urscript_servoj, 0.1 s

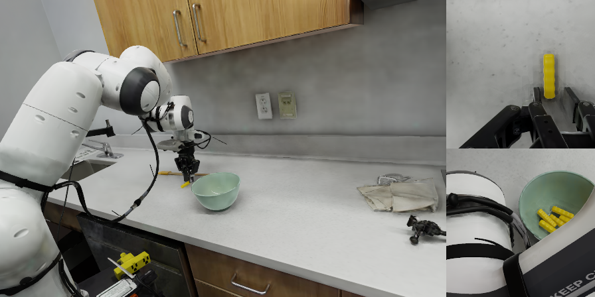R joints 5 43 38 -93 -25 118 37, 514 392 20, -16 -5 -99, -24 97 -1, 30. Camera 118 -556 467, 50 80 -32, 80 -57 -17
servoj([0.0902, 0.7426, 0.6612, -1.6275, -0.4305, 2.0569, 0.6505])
rq_move(169)

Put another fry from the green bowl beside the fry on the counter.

servoj([0.0862, 0.7345, 0.6641, -1.6361, -0.4286, 2.0563, 0.6464])
rq_move(168)
